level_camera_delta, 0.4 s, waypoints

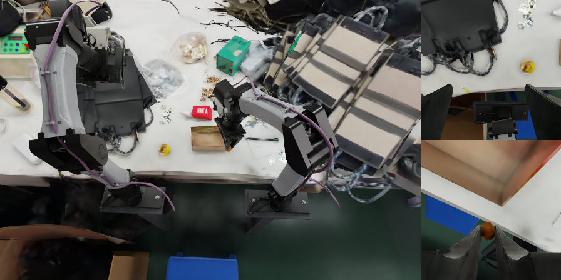R 55 759 380, -20 98 -4, 91 20 37, 16. L -324 538 486, 3 89 45, 100 -1 -6, 87. Camera 838, -1 88 47, 100 2 0

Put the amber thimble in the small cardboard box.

R386462556500531506484 L500500500
